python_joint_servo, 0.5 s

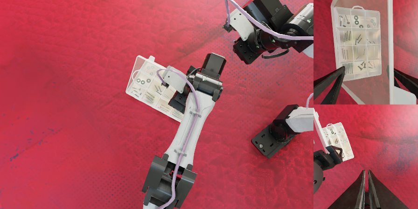R joints 7 72 77 -72 3 1, 271 -288 245, 37 -1 -93, 8 -100 4, 7. L joints -61 139 128 -65 -21 -81, 306 -123 101, 43 -2 -90, 34 -92 18, 90. Camera 125 126 923, 23 -18 -96, -62 -79 0
right.servo_j([0.118, 1.264, 1.340, -1.263, 0.055, 0.020])
right.gripper.move(0.007)
left.servo_j([-1.067, 2.427, 2.237, -1.139, -0.374, -1.419])
left.gripper.move(0.090)

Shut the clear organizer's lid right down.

right.gripper.move(0.006)
left.servo_j([-1.068, 2.414, 2.171, -1.134, -0.417, -1.354])
